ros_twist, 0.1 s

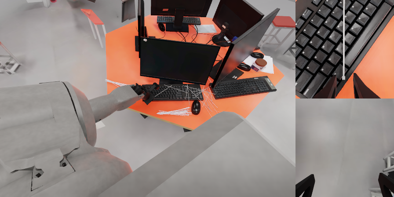R 594 -289 151, 78 -8 -63, 0 -99 13, 89. L 399 540 34, 51 8 -86, 7 -100 -5, 23. Base. Head 58 58. Camera 80 82 875, 30 47 -83, 84 -54 0

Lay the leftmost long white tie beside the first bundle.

right_twist: {linear: {x: 0.000, y: 0.000, z: 0.000}, angular: {x: 0.00, y: 0.00, z: 0.00}}
right_gripper: {position: 0.089}
left_twist: {linear: {x: 0.000, y: 0.004, z: -0.012}, angular: {x: 0.05, y: -0.03, z: 0.00}}
left_gripper: {position: 0.019}
cmd_vel: {linear: {x: 0.000, y: 0.000}, angular: {z: 0.00}}
head: {pan: 0.00, tilt: 0.00}
